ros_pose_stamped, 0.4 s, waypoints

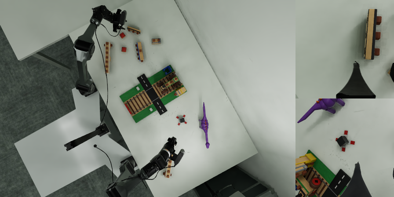R 327 -267 196, 50 5 -86, -70 -57 -44, 47. L 420 564 68, 47 -23 -85, -66 -73 -16, 47. Camera 294 -5 1331, 2 4 -100, 88 -47 0
right_pose: {position: {x: 0.3273, y: -0.2672, z: 0.1961}, orientation: {x: -0.857, y: 0.444, z: -0.219, w: 0.142}}
right_gripper: {position: 0.0472}
left_pose: {position: {x: 0.4201, y: 0.5636, z: 0.0676}, orientation: {x: 0.891, y: -0.365, z: 0.269, w: 0.019}}
left_gripper: {position: 0.0469}

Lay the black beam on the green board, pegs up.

right_pose: {position: {x: 0.3273, y: -0.2672, z: 0.1960}, orientation: {x: -0.858, y: 0.443, z: -0.220, w: 0.142}}
right_gripper: {position: 0.0473}
left_pose: {position: {x: 0.4195, y: 0.5548, z: 0.0622}, orientation: {x: 0.888, y: -0.374, z: 0.267, w: 0.031}}
left_gripper: {position: 0.0474}
